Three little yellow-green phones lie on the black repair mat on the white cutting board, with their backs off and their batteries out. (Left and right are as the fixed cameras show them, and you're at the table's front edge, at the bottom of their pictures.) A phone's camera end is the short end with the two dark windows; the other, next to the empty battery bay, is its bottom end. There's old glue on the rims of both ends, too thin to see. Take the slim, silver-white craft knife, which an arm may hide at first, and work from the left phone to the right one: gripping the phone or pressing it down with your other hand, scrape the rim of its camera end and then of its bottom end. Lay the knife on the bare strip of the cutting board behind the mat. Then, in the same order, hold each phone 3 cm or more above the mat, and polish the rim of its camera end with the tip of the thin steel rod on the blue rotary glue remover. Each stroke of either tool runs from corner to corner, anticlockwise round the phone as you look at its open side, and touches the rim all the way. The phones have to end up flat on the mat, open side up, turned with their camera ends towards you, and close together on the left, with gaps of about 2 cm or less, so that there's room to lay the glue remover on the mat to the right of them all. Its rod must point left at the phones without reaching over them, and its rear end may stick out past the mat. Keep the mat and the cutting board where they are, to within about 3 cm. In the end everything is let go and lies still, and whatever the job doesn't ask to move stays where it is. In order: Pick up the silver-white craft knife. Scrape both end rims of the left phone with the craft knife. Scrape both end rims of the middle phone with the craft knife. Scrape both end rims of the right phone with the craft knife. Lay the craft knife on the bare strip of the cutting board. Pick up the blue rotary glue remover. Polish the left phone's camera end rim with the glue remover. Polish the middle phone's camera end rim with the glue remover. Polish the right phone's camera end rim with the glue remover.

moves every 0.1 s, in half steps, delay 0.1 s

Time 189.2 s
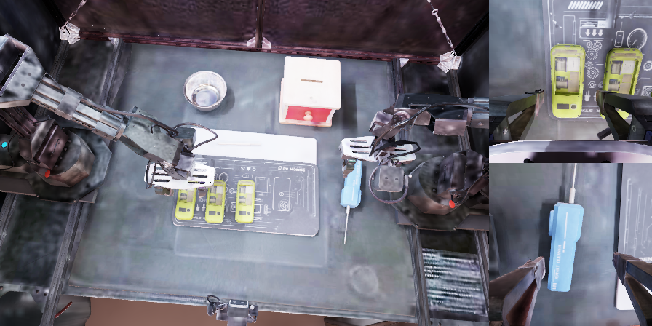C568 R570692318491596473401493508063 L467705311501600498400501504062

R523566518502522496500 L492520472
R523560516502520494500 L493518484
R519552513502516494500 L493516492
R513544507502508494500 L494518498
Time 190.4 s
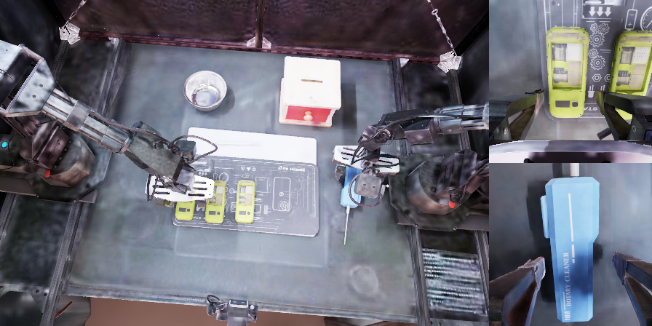C568 R572713323493597478403498522063 L466712307502600498400502504062

R508506495 L494508498
R508506495 L492508501
R508504495 L494508500
R508504495 L496506498
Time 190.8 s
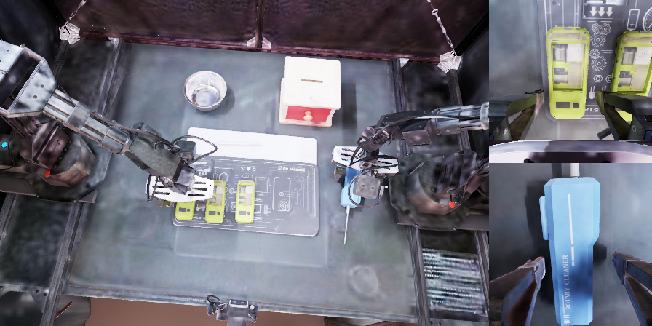C568 R572714323493597478403498522063 L466712307501600498400501504062

R506502498 L498504498
R504500498
hold
hold
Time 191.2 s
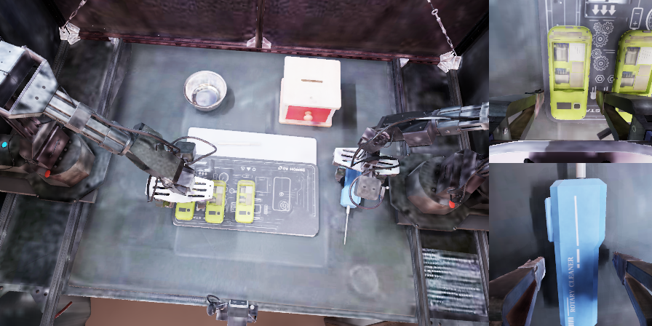C568 R573714323494597478402499522063 L466713306500600498400501504062

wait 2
R500500500500500500460 L500500500500500500460
R500500500500500500460 L500500500502500500460
R500500500500500500460 L498500500500500502460
R500500500500500500466 L500500500500498500460
